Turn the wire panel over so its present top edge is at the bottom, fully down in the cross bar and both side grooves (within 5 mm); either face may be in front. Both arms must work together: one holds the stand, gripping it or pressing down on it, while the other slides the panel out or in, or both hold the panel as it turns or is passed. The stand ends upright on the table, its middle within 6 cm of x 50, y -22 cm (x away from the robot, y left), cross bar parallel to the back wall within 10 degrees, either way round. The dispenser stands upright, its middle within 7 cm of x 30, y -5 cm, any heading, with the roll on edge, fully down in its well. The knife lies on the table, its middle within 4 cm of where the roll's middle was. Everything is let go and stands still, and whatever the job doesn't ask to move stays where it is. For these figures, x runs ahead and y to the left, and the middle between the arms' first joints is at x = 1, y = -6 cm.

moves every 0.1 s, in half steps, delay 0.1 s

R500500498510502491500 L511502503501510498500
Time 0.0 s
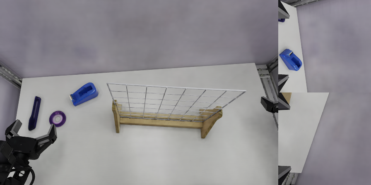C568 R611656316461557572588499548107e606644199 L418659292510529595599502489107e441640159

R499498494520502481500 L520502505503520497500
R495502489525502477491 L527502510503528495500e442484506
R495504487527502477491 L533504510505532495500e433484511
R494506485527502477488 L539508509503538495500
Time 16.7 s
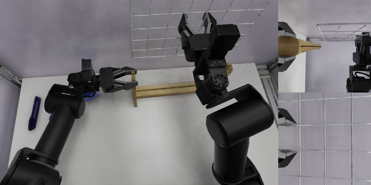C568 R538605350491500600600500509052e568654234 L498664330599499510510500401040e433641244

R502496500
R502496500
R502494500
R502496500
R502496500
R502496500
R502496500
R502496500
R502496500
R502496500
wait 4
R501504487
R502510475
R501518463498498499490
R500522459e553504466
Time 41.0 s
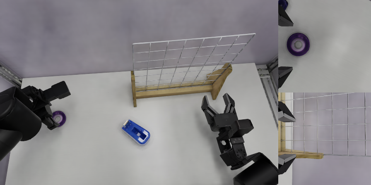C568 R570670317488509599599500512070e613636191 L414692300504600501549499413085e393616224

L495498503
L497498503
L499498502
L499498502
L499498502
L499498502
L499498502
L499498502
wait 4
L501518504499500502500
L503538505
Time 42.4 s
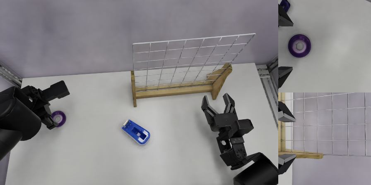C568 R570670317488509599599500512070e613636191 L413692301502600502550501413085e394617225

L511556503497500503500
L509560502495500503500
L510540498
L503526497
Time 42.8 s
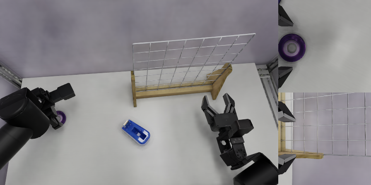C568 R570670317488509599599500512070e613636191 L415702302500600500550500413085e398621227

L502522500
L503522497
L503516497
L503510497
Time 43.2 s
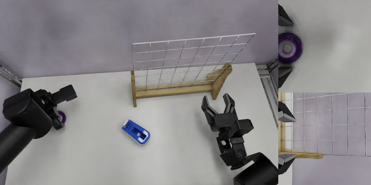C568 R570670317488509599599500512070e613636191 L414705303500600500550500413085e399623228

L503506497
L503504497500500500460
L503504497500500500460
L503502497498500500460
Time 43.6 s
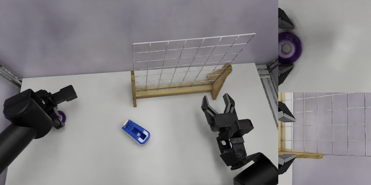C568 R570670317488509599599500512070e613636191 L415705303500600501550501413069e399623228

L502504491498500500460
L502504493498500500460
L502504493498500499460
L502486493
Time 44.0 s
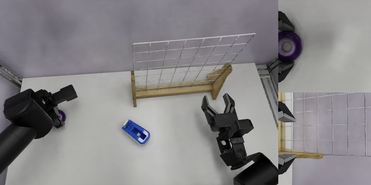C568 R570670317488509599599500512070e613636191 L414705303500600501550501413069e398622228

L503468495
L502460500
L500464502
L500482500
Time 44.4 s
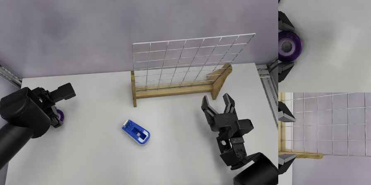C568 R570670317488509599599500512070e613636191 L415699302500600499550499414069e397621228

L502494500
hold
hold
hold
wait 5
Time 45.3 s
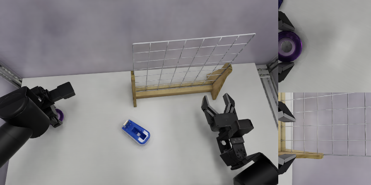C568 R570670317488509599599500512070e613636191 L415698302500600500550499413068e396620226

L520488497506498492490
L540478494513494484490
L555470490517492477490
L563468486518492475490
L545476489514494482490
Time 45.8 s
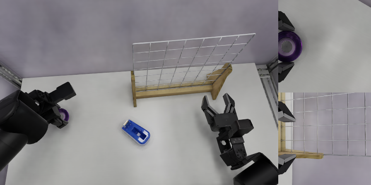C568 R570670317488509599599500512070e613636191 L425693301514598511554502416068e395621221

L547478488515494480490
L559476487518492475490
L546482486514494480490
L550488487515494480490
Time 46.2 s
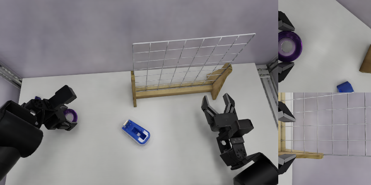C568 R570670317488509599599500512070e613636191 L435688298527594522558502419068e396624211

L565490488520492474490
L550496485512494481490
L546496484512494481490
L559490489520490474490
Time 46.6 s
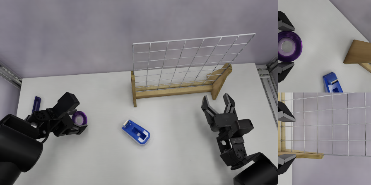C568 R570670317488509599599500512070e613636191 L445686297538586534562504421068e399629202

L548498486513494478490
L546500484511494479490
L557492490518490475490
L548500484512492481490
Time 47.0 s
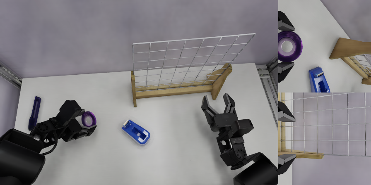C568 R570670317488509599599500512070e613636191 L457685295550573546566502425068e406635191

L546498484512494481490
L559490489520492474490
L546500486512494481490
L543502483512492481460
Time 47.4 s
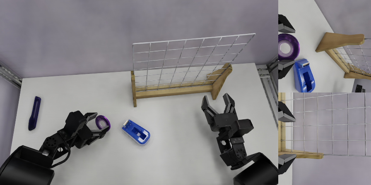C568 R570670317488509599599500512070e613636191 L467684293558561555569500428041e414639181

L557494488518490475460
L545506482509494479472
L500500500500500500487
L500500500500500500500
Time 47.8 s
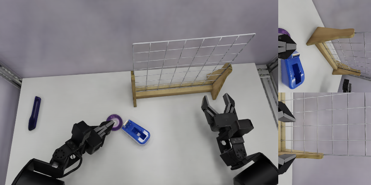C568 R570670317488509599599500512070e613636191 L474683291561550561571498430000e420640175

L506496500
L507506494
hold
hold
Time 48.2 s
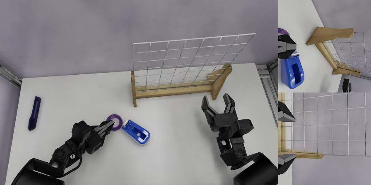C568 R570670317488509599599500512070e613636191 L475682291562549562571498430000e419640177

hold
L498504500498506507514
L499504502497512513507
L500500508497520521511
L504502507496526524506
L502500510496528526513
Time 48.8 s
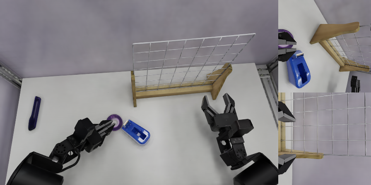C568 R570670317488509599599500512070e613636191 L475684291562559552562504421011e414639183

L502500510495526528509
L502498510497526528514
L504498509496528526510
L502502510494528526514
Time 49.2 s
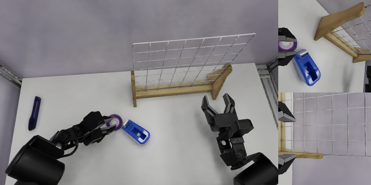C568 R570670317488509599599500512070e613636191 L475685292558573537544511411027e407637197

L501502510495526528510
L499502511497526528514
L501502510496528526510
L499504511494526526514
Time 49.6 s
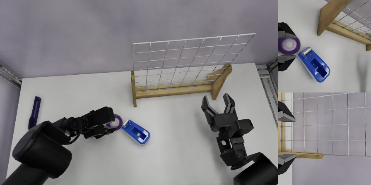C568 R570670317488509599599500512070e613636191 L475686293549584524524513404042e403633211

L499504511495526528510
L501502510495526528514
L501502510494526526510
L501504510496526526514
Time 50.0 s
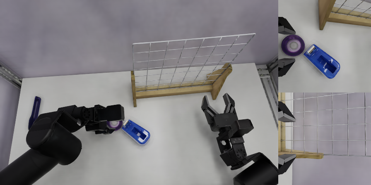C568 R570670317488509599599500512070e613636191 L474687295534593512503511401058e404630224

L501504510497526528510
L502504508495528528514
L502502510494528526510
L499502511494526526514
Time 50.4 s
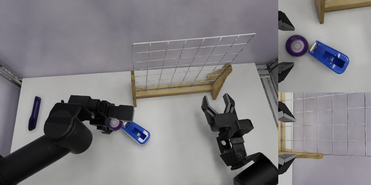C568 R570670317488509599599500512070e613636191 L474688296517598503483506402074e407628236

L499502511496524524510
L500502508498516517508
L499502504499510511500
L500502502500506506500
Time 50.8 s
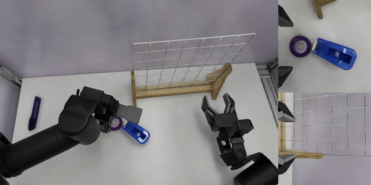C568 R570670317488509599599500512070e613636191 L474689297505600499470500405084e409625243

hold
hold
hold
hold
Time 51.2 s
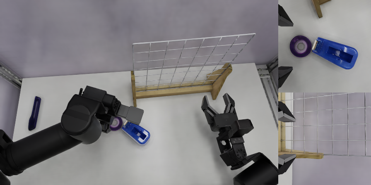C568 R570670317488509599599500512070e613636191 L474689297504600499469500405084e410626243

L502522500
L503546497500500502500
L504558493499500504500
L504552493
L505542495499500502500
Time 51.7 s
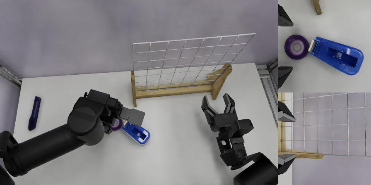C568 R570670317488509599599500512070e613636191 L475698297502600500469500405084e412628243

L502532493
L503520495
L501518496
L501518498
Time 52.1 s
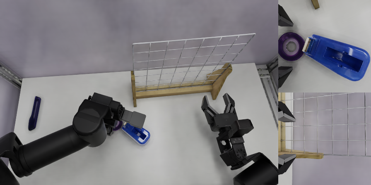C568 R570670317488509599599500512070e613636191 L475702297501600500469500405084e414630243

L501518496500500502500
L501516496
L503514495
L501514498
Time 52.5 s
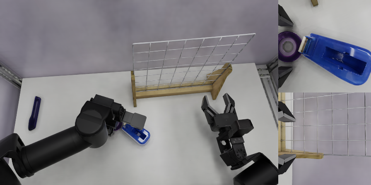C568 R570670317488509599599500512070e613636191 L475705297500600500469500405084e415631243

L501514498
L500510498
L501506496
L501502498
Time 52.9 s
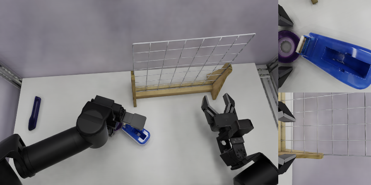C568 R570670317488509599599500512070e613636191 L475707297500600500470500405084e415631243

hold
L501502498498500500460
L501502498498500500460
L501500498500500500460
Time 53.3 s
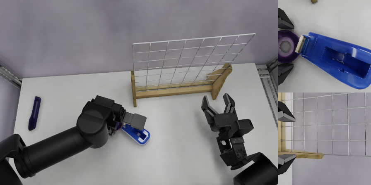C568 R570670317488509599599500512070e613636191 L475707297500600500469500405069e415631243

L500502498500500500460
L499502496500500500460
L499502496500500498460
L498480499
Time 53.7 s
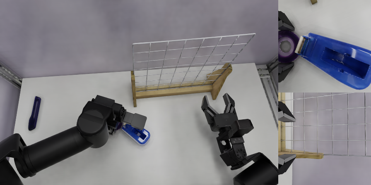C568 R570670317488509599599500512070e613636191 L475707297500600500469500405069e415631243

L498458499
L497436505
L496430507
L496438507
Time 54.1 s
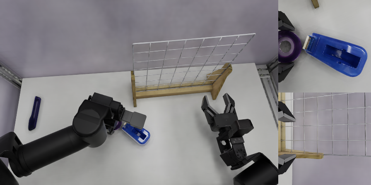C568 R570670317488509599599500512070e613636191 L474697296500600499469499405069e413628244

L498450507
L497472505
L499488504
hold
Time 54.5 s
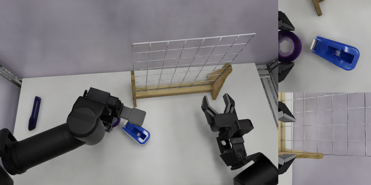C568 R570670317488509599599500512070e613636191 L474691297500600499469499405069e411626244

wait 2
L506490499502494491490
L510480498504488483490
L515474492506482474490
L518470489507480469490
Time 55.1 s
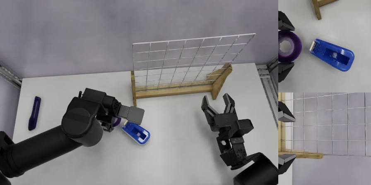C568 R570670316488509599599500512070e613636191 L476687297511599503477505403069e409627240

L519468487508478467490
L520468489508478465490
L519478487506478466490
L517486487506476467490
